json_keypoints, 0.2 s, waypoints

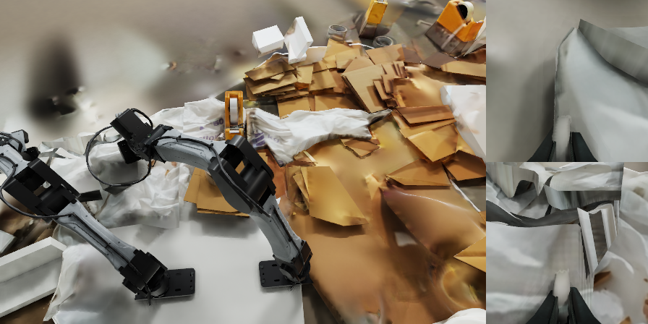R 369 258 152, 53 51 -68, 54 -82 -19, 9. L 440 641 33, 59 16 -79, 30 -95 3, 9. Camera -185 -38 838, 56 -4 -82, -9 -100 -1
{"right": {"points": [305.2, 197.7, 233.5, 361.5, 270.3, 155.0, 376.9, 246.6, 149.4]}, "left": {"points": [370.0, 622.3, 128.3, 444.8, 627.3, 33.5, 436.0, 655.0, 32.5]}}

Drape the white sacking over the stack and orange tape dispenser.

{"right": {"points": [298.2, 190.0, 233.8, 346.2, 262.8, 150.7, 358.2, 247.3, 146.5]}, "left": {"points": [361.9, 624.0, 156.9, 439.2, 638.1, 65.6, 432.7, 657.0, 65.2]}}
